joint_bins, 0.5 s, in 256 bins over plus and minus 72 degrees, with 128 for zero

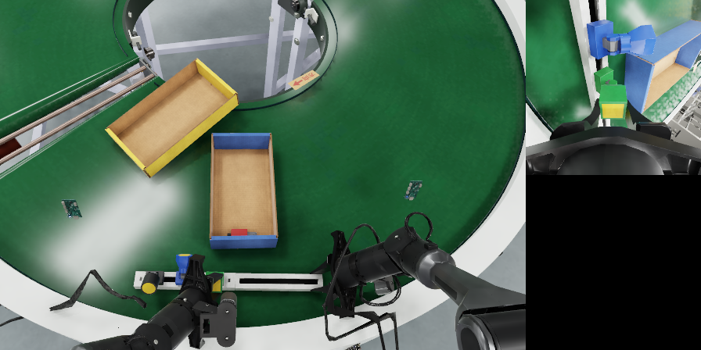R joints 4 93 -33 52 46 55, 212 -156 18, -1 55 -83, 100 -1 -2, 30. L joints -69 81 -28 86 23 -45, 196 43 71, 59 -41 -69, 75 -2 66, 28. Camera -2 2 850, 48 -6 -88, -2 -100 5

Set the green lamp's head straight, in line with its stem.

128 128 128 128 128 128 0 146 128 115 33 113 227 0
